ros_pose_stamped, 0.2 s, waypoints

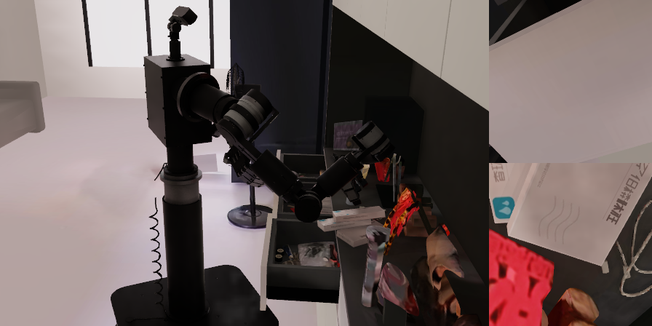R 488 -459 121, 31 -44 -84, -71 -70 10, 113, tips -110 -42 144, -159 -171 132, -133 -191 130, -106 -210 123. L 484 415 -83, 91 29 -30, 29 -96 -4, 114, tips -112 41 144, -161 174 130, -135 196 130, -109 215 121. Base. Camera -487 -1760 821, 36 87 -34, 92 -39 0
right_pose: {position: {x: 0.4877, y: -0.4587, z: 0.1212}, orientation: {x: 0.889, y: -0.359, z: 0.237, w: 0.153}}
right_gripper: {position: 0.1130}
right_thumb: {thumb_x: -0.1098, thumb_y: -0.0422, thumb_z: 0.1436}
right_index: {index_x: -0.1588, index_y: -0.1705, index_z: 0.1316}
right_middle: {middle_x: -0.1326, middle_y: -0.1910, middle_z: 0.1305}
right_ring: {ring_x: -0.1061, ring_y: -0.2098, ring_z: 0.1230}
left_pose: {position: {x: 0.4836, y: 0.4150, z: -0.0833}, orientation: {x: -0.799, y: -0.107, z: -0.583, w: 0.102}}
left_gripper: {position: 0.1140}
left_thumb: {thumb_x: -0.1116, thumb_y: 0.0411, thumb_z: 0.1442}
left_index: {index_x: -0.1607, index_y: 0.1741, index_z: 0.1299}
left_middle: {middle_x: -0.1354, middle_y: 0.1959, middle_z: 0.1296}
left_ring: {ring_x: -0.1091, ring_y: 0.2153, ring_z: 0.1214}
base: {forward: 0.0000, left: 0.0000, turn_left: 0.000}

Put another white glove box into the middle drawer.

right_pose: {position: {x: 0.4948, y: -0.4694, z: 0.1207}, orientation: {x: 0.889, y: -0.359, z: 0.237, w: 0.153}}
right_gripper: {position: 0.1120}
right_thumb: {thumb_x: -0.1098, thumb_y: -0.0433, thumb_z: 0.1432}
right_index: {index_x: -0.1593, index_y: -0.1711, index_z: 0.1314}
right_middle: {middle_x: -0.1330, middle_y: -0.1914, middle_z: 0.1302}
right_ring: {ring_x: -0.1067, ring_y: -0.2106, ring_z: 0.1226}
left_pose: {position: {x: 0.4834, y: 0.4151, z: -0.0837}, orientation: {x: -0.799, y: -0.106, z: -0.583, w: 0.102}}
left_thumb: {thumb_x: -0.1117, thumb_y: 0.0414, thumb_z: 0.1441}
left_index: {index_x: -0.1608, index_y: 0.1742, index_z: 0.1299}
left_middle: {middle_x: -0.1356, middle_y: 0.1961, middle_z: 0.1295}
left_ring: {ring_x: -0.1089, ring_y: 0.2150, ring_z: 0.1215}
base: {forward: -0.0001, left: 0.0000, turn_left: 0.001}
